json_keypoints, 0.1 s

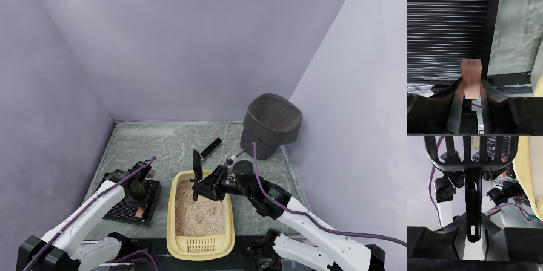R 163 -3 300, 35 83 -43, -33 -32 -89, 22. L 160 244 101, 9 0 -100, -16 -99 -1, 25. Camera -50 -2 858, 63 -4 -78, -3 -100 3
{"right": {"points": [121.5, -102.7, 351.2, 170.3, 4.2, 318.8, 156.6, -9.2, 281.3]}, "left": {"points": [148.8, 245.0, 220.6, 155.9, 222.3, 100.8, 163.2, 266.4, 101.3]}}

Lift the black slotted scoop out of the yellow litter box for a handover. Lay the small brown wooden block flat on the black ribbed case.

{"right": {"points": [126.5, -98.4, 358.7, 181.2, 6.6, 336.9, 175.3, 3.8, 317.9]}, "left": {"points": [150.2, 246.7, 208.4, 163.7, 233.1, 89.5, 167.4, 252.8, 89.4]}}
